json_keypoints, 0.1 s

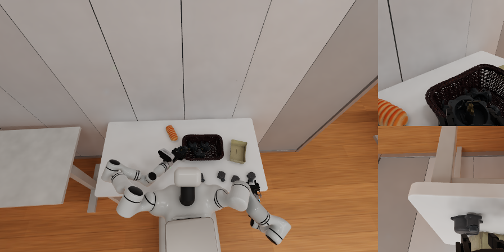R 175 -453 52, 83 -21 -51, 15 98 -15, 37. L 375 16 169, 69 -55 -47, -63 -78 0, 54. Camera -190 -2 1444, 51 -3 -86, -5 -100 0
{"right": {"points": [74.7, -428.3, 114.0, 170.5, -480.9, 56.7, 178.8, -425.0, 47.9]}, "left": {"points": [292.0, 82.1, 224.5, 351.6, -13.2, 168.6, 397.9, 44.5, 168.5]}}

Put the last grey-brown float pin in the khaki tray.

{"right": {"points": [70.5, -433.7, 145.5, 169.5, -481.0, 88.8, 171.0, -424.9, 74.2]}, "left": {"points": [292.1, 82.2, 224.5, 364.6, 2.9, 168.5, 385.1, 28.5, 168.5]}}
